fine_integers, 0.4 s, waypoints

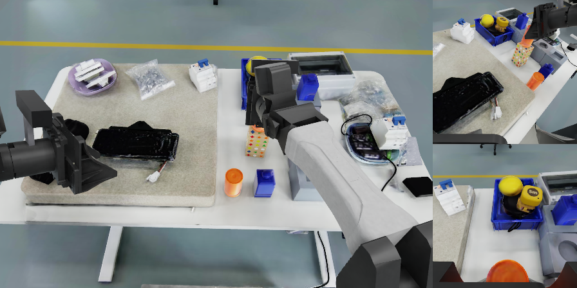R 543 -98 157, 81 1 -58, 1 -100 0, 42. L 350 234 218, 56 -68 -48, -66 -71 24, 74. Camera 89 -2 687, 57 2 -82, 5 -100 0
54349,-9841,15721,-27929,-127,-14334,4157,34966,23427,21763,21963,-6885,11442,7372

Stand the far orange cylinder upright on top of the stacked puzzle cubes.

53057,-10152,16019,-28304,-39,-13851,6274,34947,23420,21777,21964,-6884,11450,7400
